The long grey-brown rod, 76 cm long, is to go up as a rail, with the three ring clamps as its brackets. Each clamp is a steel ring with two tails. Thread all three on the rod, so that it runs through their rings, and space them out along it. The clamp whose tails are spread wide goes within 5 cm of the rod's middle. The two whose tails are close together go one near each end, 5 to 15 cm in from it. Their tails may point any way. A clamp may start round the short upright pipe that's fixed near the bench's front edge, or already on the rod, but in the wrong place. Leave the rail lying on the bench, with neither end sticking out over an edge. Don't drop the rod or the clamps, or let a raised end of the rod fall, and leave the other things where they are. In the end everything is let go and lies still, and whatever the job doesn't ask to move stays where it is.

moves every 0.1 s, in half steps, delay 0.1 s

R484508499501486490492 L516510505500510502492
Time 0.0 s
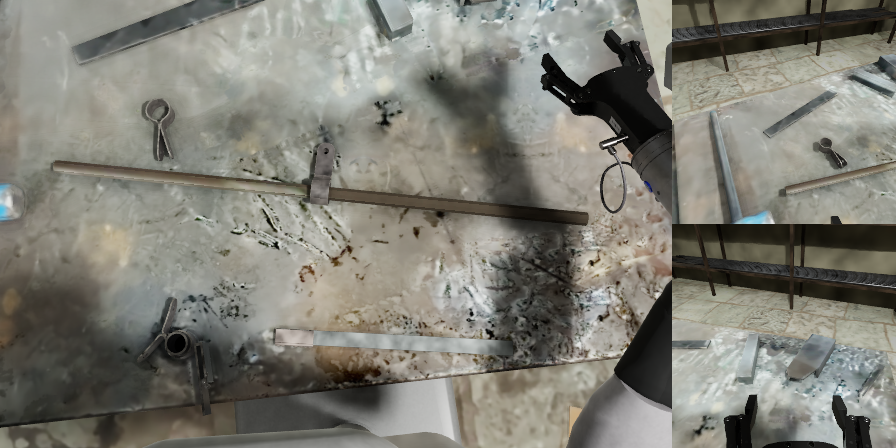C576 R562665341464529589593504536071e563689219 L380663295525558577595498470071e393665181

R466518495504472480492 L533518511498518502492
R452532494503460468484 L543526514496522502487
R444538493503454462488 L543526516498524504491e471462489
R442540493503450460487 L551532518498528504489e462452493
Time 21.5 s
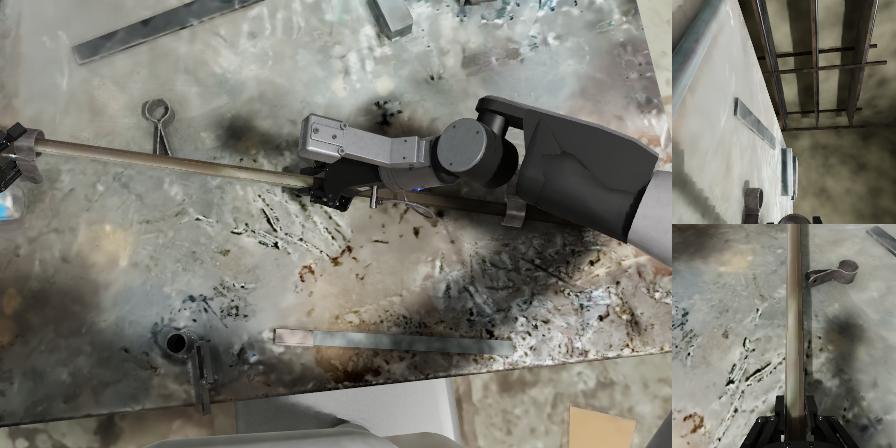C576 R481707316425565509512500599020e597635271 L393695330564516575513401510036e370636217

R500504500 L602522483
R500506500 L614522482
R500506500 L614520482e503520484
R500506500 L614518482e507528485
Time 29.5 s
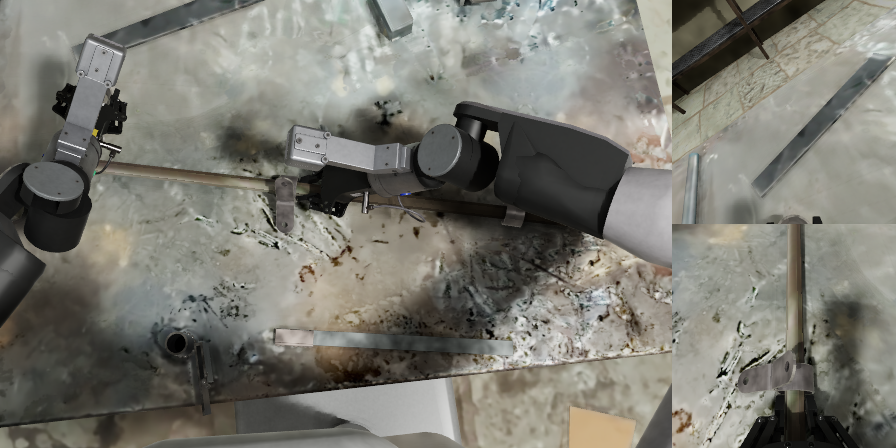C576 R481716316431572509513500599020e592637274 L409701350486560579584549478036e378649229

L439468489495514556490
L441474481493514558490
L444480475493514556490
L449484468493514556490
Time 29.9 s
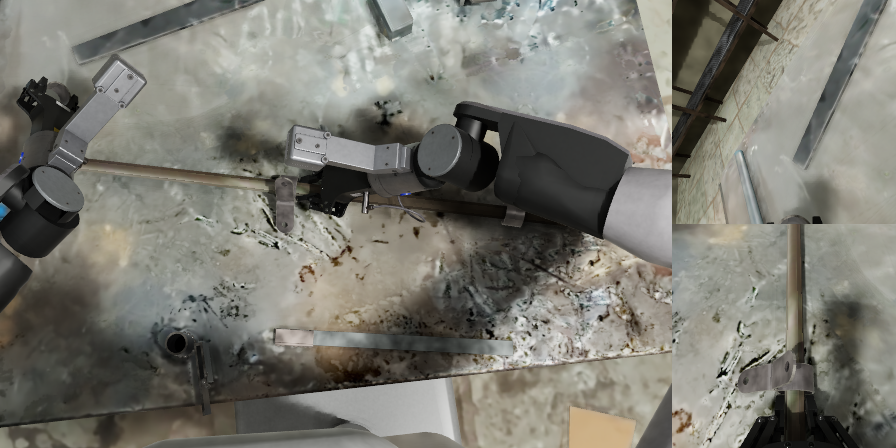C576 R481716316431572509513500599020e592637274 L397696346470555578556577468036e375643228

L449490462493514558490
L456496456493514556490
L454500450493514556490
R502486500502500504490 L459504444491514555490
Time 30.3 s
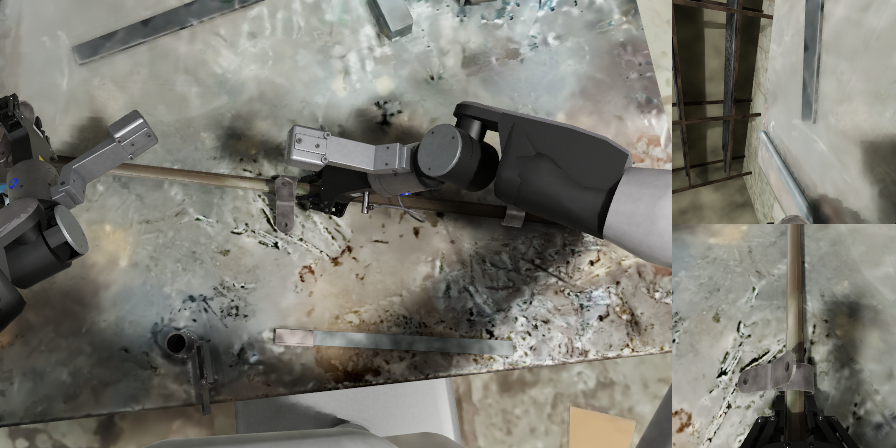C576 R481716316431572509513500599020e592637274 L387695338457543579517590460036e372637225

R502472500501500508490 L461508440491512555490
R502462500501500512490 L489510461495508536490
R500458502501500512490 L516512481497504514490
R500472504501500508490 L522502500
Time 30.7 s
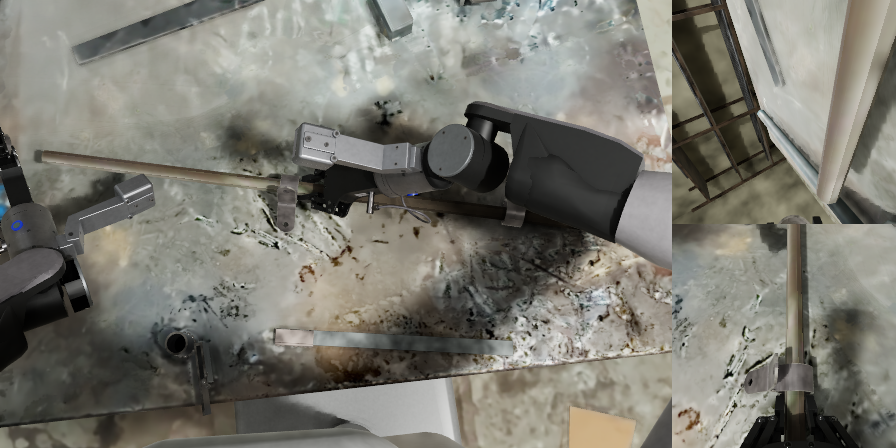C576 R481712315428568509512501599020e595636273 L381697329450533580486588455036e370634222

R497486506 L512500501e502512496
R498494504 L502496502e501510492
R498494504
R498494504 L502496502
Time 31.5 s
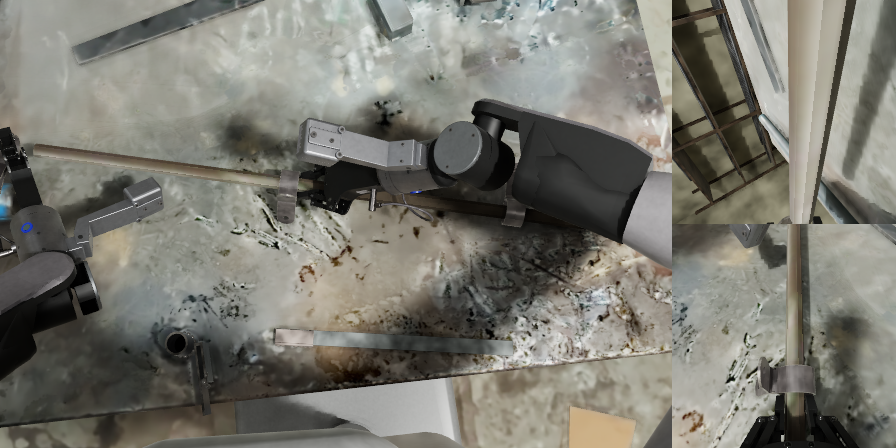C576 R481709315426567509512501599020e596636272 L383697329451533581485588456036e371636222

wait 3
L504502500
L506504501
L508506503
L508506503
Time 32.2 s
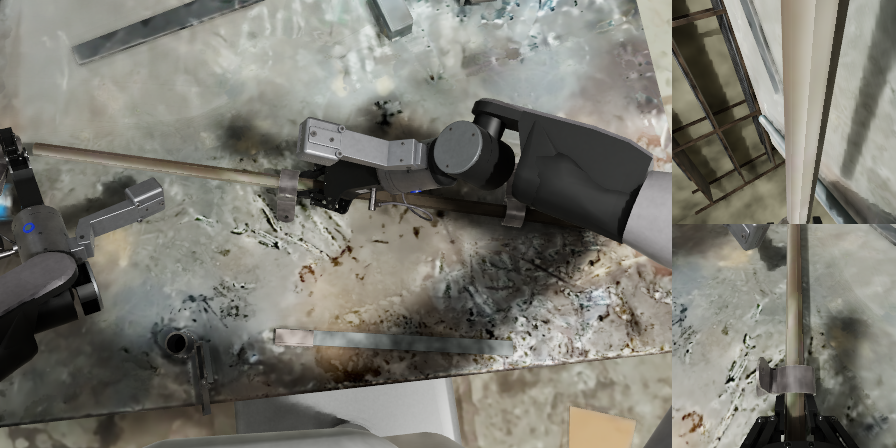C576 R481709316426566509512501599020e596636272 L384698329451533581485588456036e371636223

L508506503
L508506501
L506506501
L506506501
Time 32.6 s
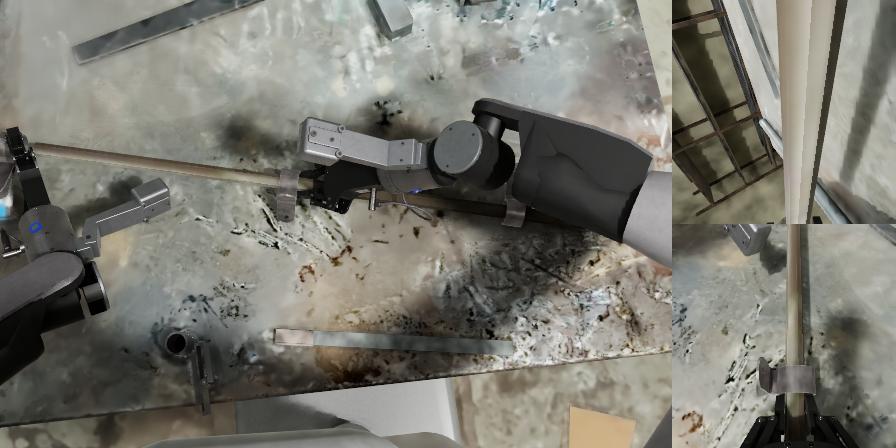C576 R481709316426566509512501599020e596636272 L386698329452533581485589456036e372638223

L508506501
L508506499
L506510497
L506510497498498498490
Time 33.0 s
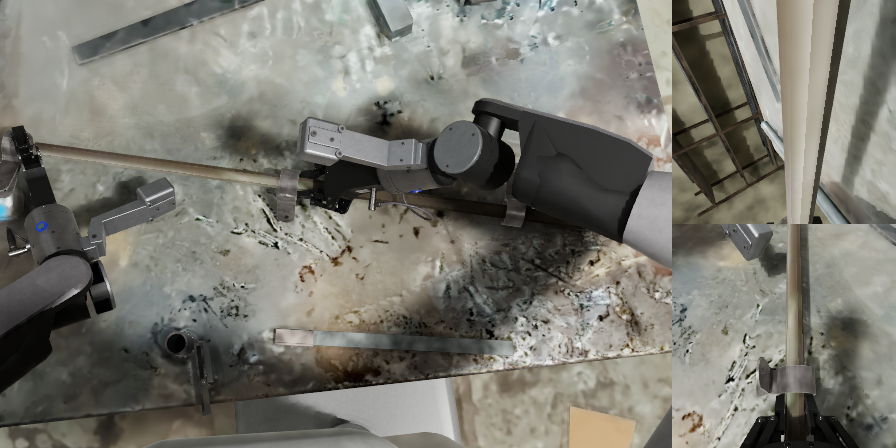C576 R481709316426566509512501599020e596636272 L387699330452532582485589456036e373642221

L506508497
L508502499
L512502499
L512506497
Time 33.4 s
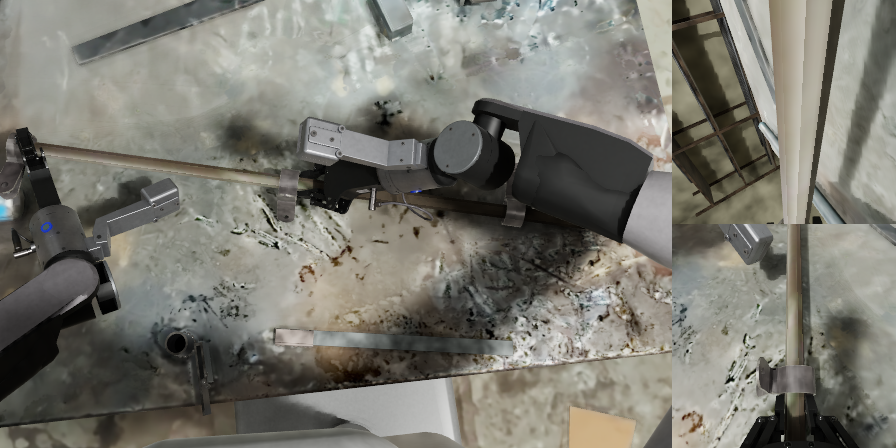C576 R481709316426566509512501599020e596636272 L389699329452533581485588456036e374645219

L510504497
L510504497
L510502499
L510504499
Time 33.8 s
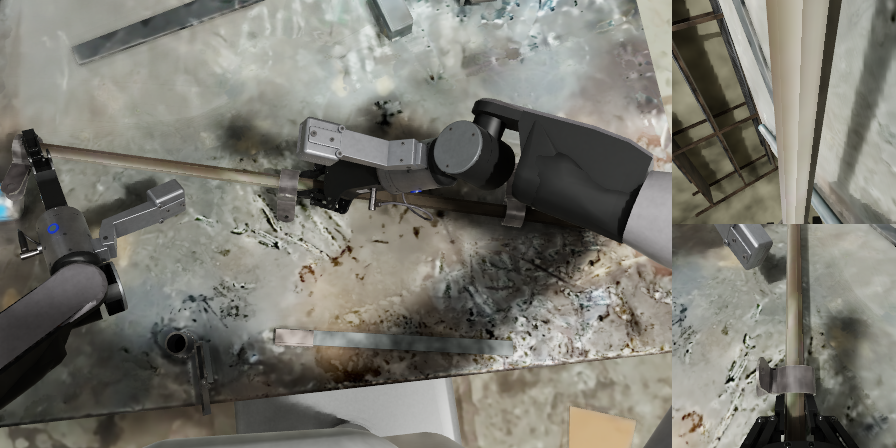C576 R481709316426566509512501599020e596636272 L390700329452533581485588455036e375648218

L508502499
L504502498
hold
hold
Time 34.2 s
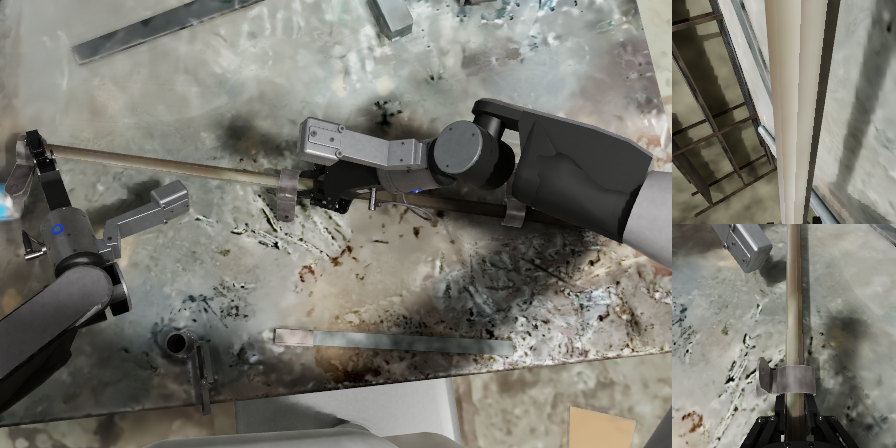C576 R481709316426566509512501599020e596636272 L391700329452533581486588455036e376650217

R500504500 L522510498500500498490
R500508500500500498490 L543518496
R498514498500500496490 L565536489499498494490
R496520496499500494490 L575544488499498494490
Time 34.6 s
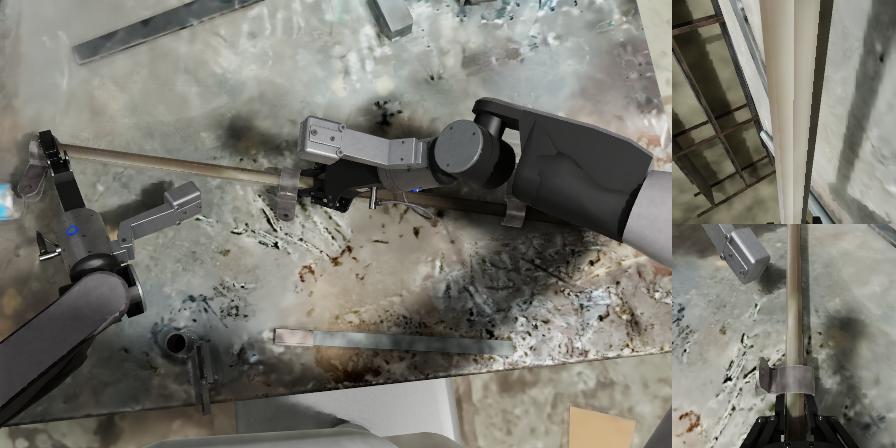C576 R481709316426567510513500599020e596636272 L397701328452532582485589456036e379656216

R499522494 L575544486499498492490
R501522494 L567538488499498494490
R499518494498500496490 L549526492
R499514494 L539522493
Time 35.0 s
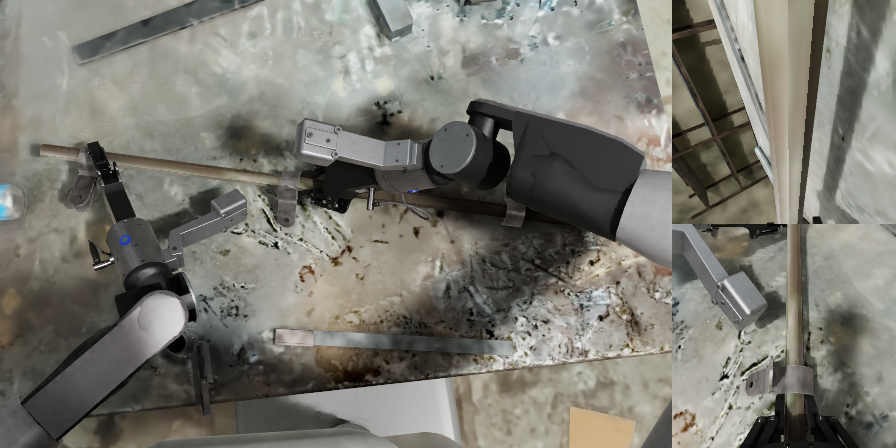C576 R481712317428568510513500599020e595637273 L411708327452534581488589456036e389669214

R499510494 L518512498
R500508496 L506508499
R499506494
R499506494
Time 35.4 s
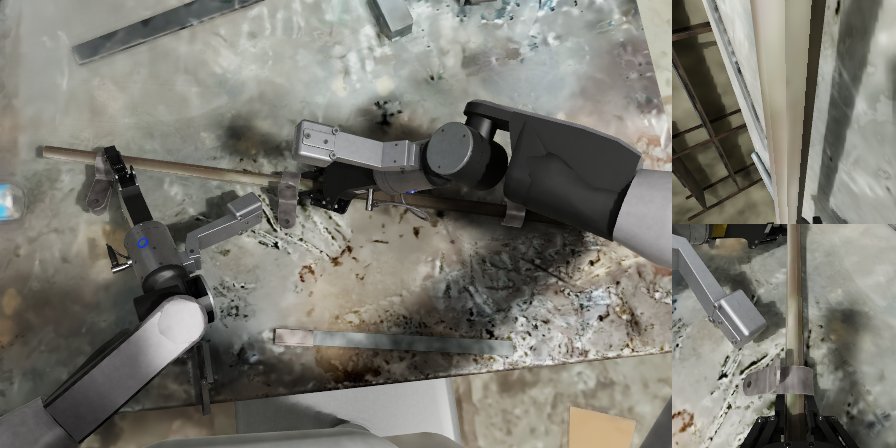C576 R481713316428569509513500599020e594637273 L414709326452534581489589456036e393672214

R499506494
R499504494
R500504496
hold
hold
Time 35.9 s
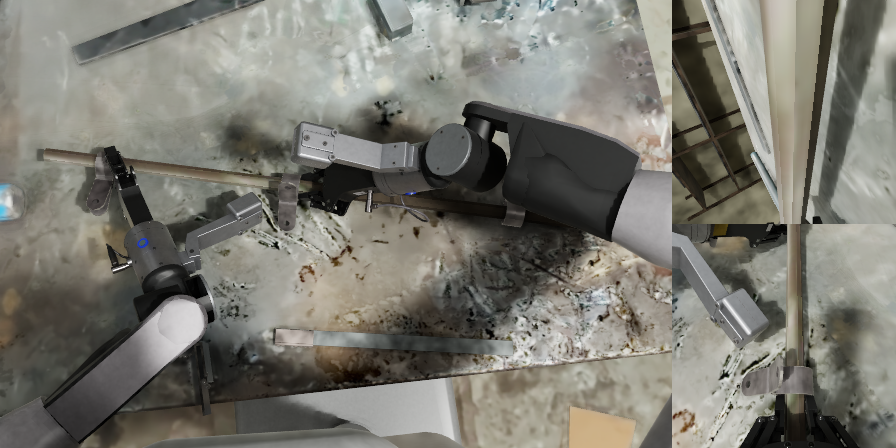C576 R481713316429569509513500599020e594637273 L414710326452534581489589456036e393672214

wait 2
L500500500498500498516
L500500500498500498516
L500496500500502500514
hold
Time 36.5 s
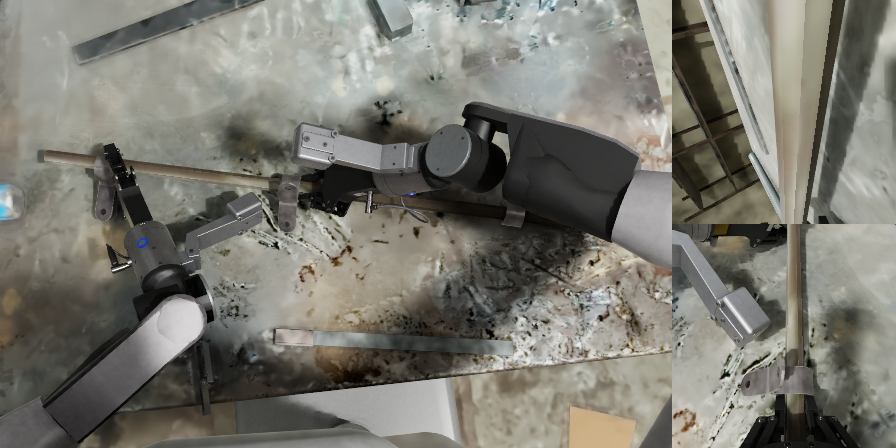C576 R481713316429569509513500599020e594637273 L414710326453535581490589455049e393672214

hold
hold
hold
L509494485
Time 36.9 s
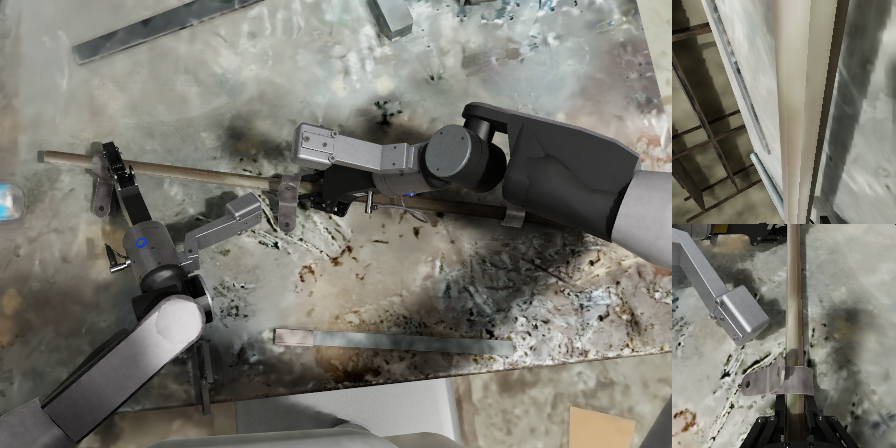C576 R481713316429569509513500599020e594637273 L414710326453535581489589455051e393672213

L519488469
L528478452e516516453
L531472442e519514447
R500510502500500496490 L514452449
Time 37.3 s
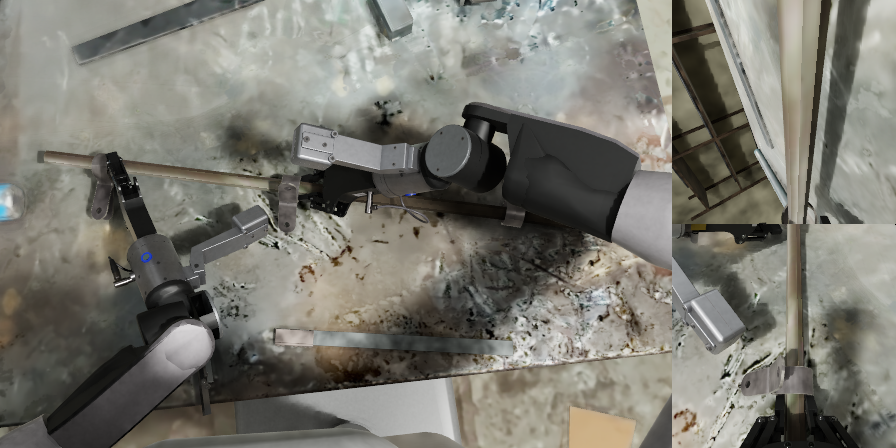C576 R481713316429569509513500599020e594637273 L418705320452534581488589456051e393673208

R500520502501500494490 L493432461
R500526502499500492490 L472410478e483482460
R502526502499500492490 L465408485e490486457
R502516502 L467428489
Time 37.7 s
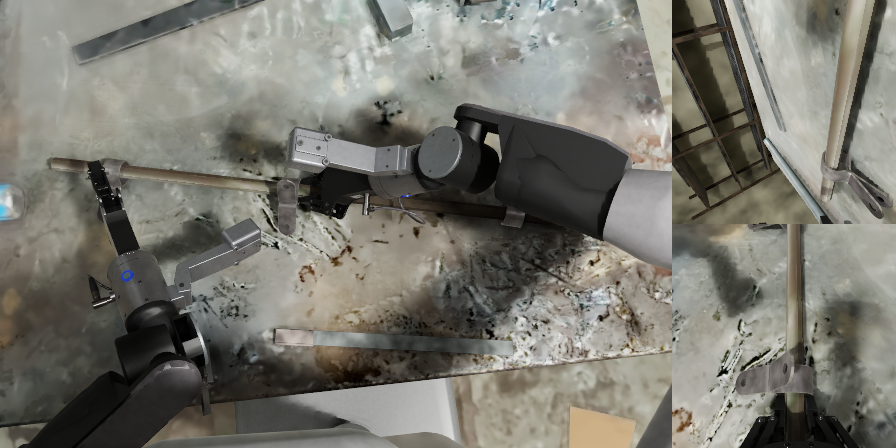C576 R481717316431572508512500599020e592638274 L416691313453535581489589455051e391671201

R502508502 L474442494
R504506502500500498521 L486470497e503500484
R504506502500500498521 L496490500e513510485
R506506503500500498518 L500504498
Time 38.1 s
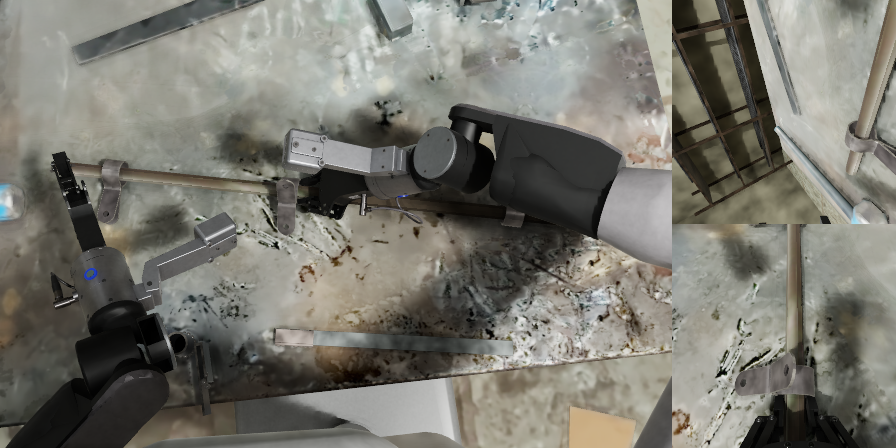C576 R480717316432573508512500599028e591638275 L412682312453535581489589455051e389668198

R506508499498500498505
R506508499
R504506498
R502504498
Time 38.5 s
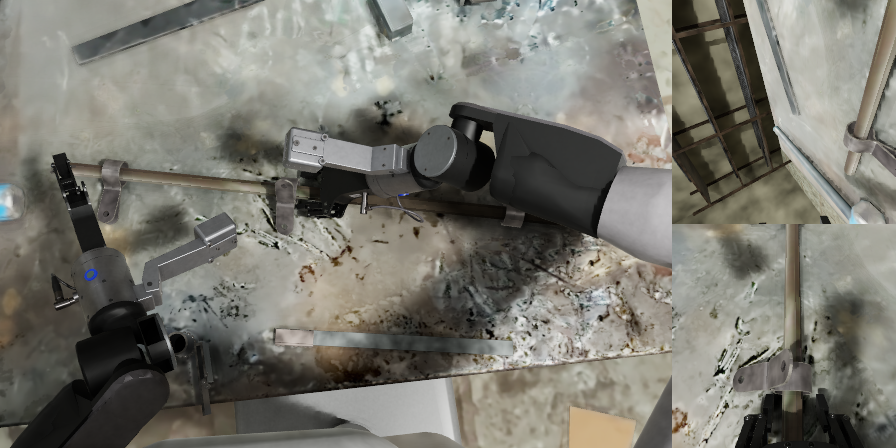C576 R481718316432573508512500599040e591638275 L412682312453535581489589455051e390669197

hold
hold
R504488498
R508472499
R512450501 Le528520480
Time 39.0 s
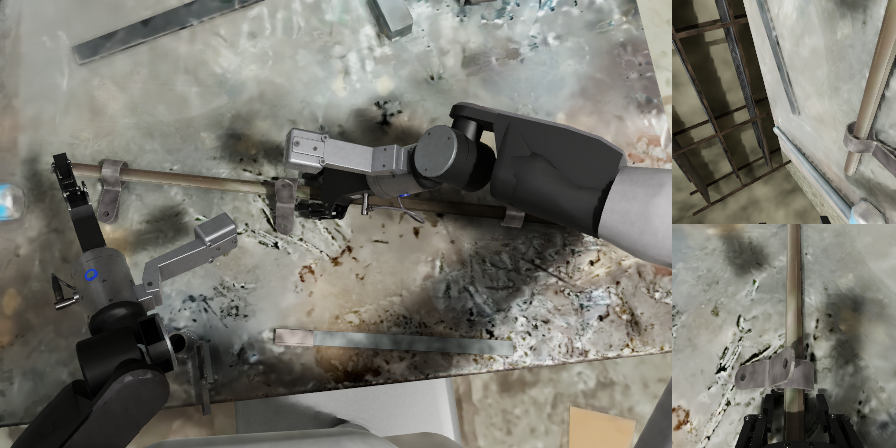C576 R481717315433574508512501599040e592637275 L412682312453535581489589455051e391670197

R516436503 Le538526473
R524424502 L498504496
R528418500e539478471
R532416501e539480469 Le532520481
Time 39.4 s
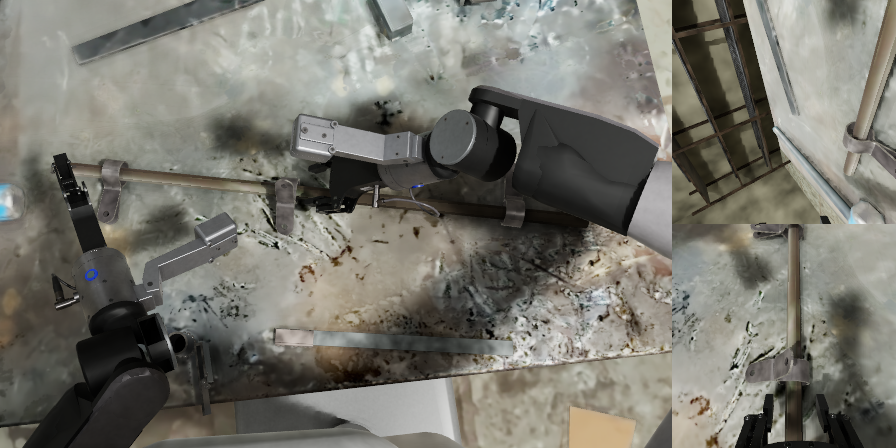C576 R485705315433574507512501599040e597632272 L412682312453535581490589455051e395672194

R532416501 Le538524477
R526432500
R520446504
R510472501
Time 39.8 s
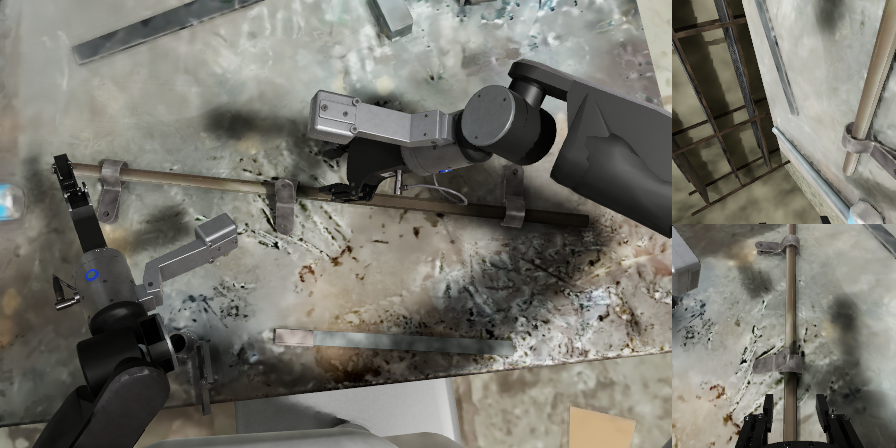C576 R491692314433573507512501599040e602628268 L412682312453535581490589455051e398674192

R504488502 Le519510490
R500496500 Le517510491
hold
hold
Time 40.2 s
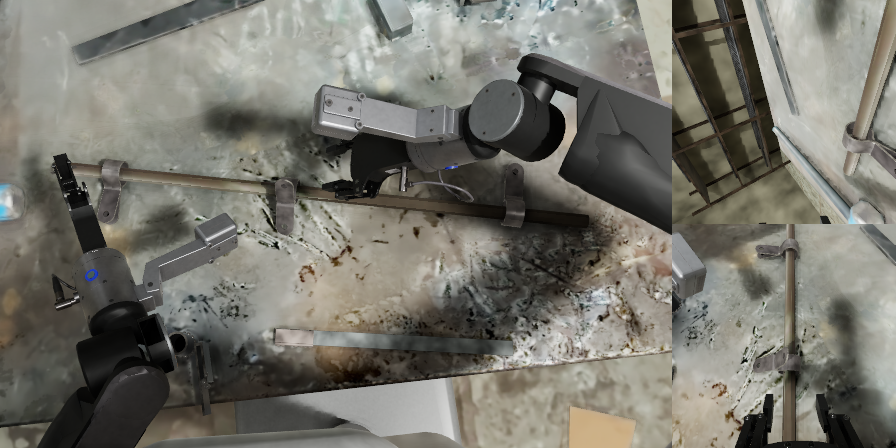C576 R491690315433573508512500599040e603627267 L412682312453535581490589455051e400675191

hold
hold
hold
hold
